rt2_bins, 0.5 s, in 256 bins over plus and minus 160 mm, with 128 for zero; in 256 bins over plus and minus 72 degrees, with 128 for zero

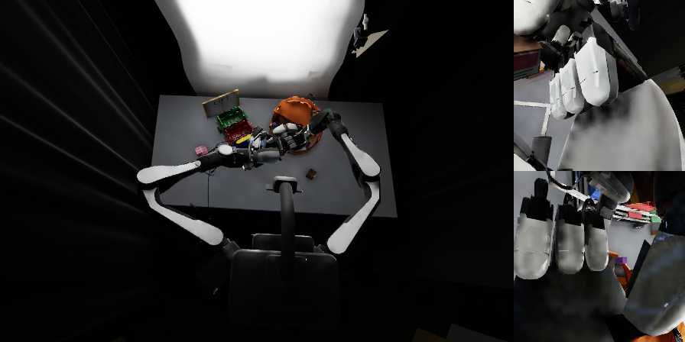R 452 -3 202, 11 98 16, 25 -18 95, 34, tips 31 105 75, 33 44 81, 25 75 10, 40 75 -2, 55 74 -17. L 448 7 208, 68 -12 -72, -27 -96 -9, 39, tips 34 -106 71, 35 -42 73, 16 -73 11, 30 -72 -4, 44 -72 -18. Camera -34 59 1192, 31 0 -95, 5 -100 2

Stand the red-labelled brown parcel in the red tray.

0 128 128 128 128 128 128 122 128 128 128 128 128 128 128 128 128 128 128 128 128 128 128 129 129 128 128 128 128 210 128 129 128 128 127 128 128 128 128 128 128 128 128 128 128
